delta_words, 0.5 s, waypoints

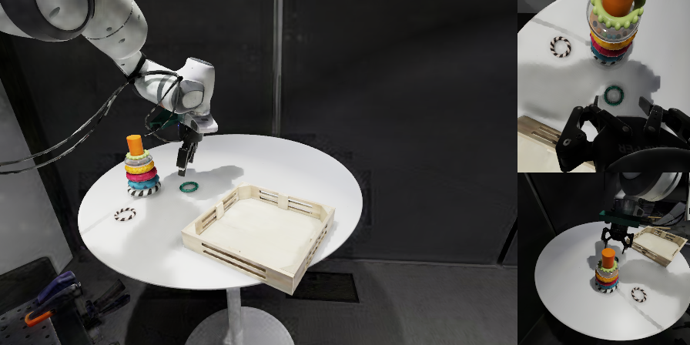R -240 455 868, -25 97 4, 8 -1 100, 88. Camera 528, 0 48 88, 100 1 0

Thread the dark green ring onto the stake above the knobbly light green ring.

R right 15 down 7 away 1 tipnear 1 tipleft 1 close 1
